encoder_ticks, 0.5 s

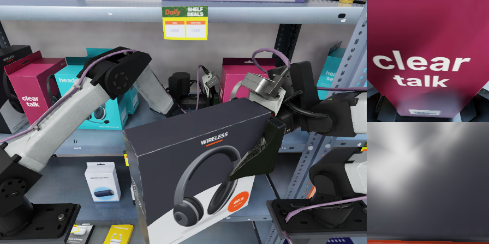R joints 35 40 11 0 -80 -26, 26 -89 155, -46 89 -8, 89 46 -2, 62. L joints -40 154 97 57 50 0, 393 -193 46, 0 -100 1, -100 0 -1, 74. Camera -256 -4 424, 84 -3 -55, -3 -100 1
2451,2498,2177,2050,1132,1747,62,1589,3796,3149,2701,2615,2051,74

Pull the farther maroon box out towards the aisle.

2451,2498,2177,2050,1132,1747,20,1570,3769,3105,2683,2698,2058,87
